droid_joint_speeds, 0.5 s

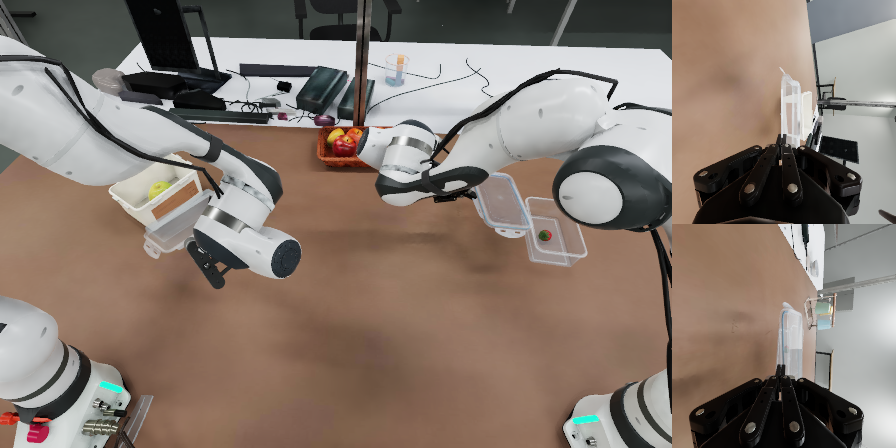R joints 40 44 2 -86 -44 85 54, 529 -317 151, 6 -86 -51, 4 -51 86, 2. L joints -11 11 -50 -142 63 97 115, 354 346 166, 54 69 -48, 30 37 88, 3. Camera -177 -4 857, 64 5 -77, 7 -100 0

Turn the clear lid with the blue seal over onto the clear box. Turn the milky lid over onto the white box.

[-0.03, -0.04, -0.06, -0.12, -0.03, -0.01, 0.03, 1.00, 0.10, -0.04, 0.10, 0.00, 0.16, -0.03, 0.08, 1.00]
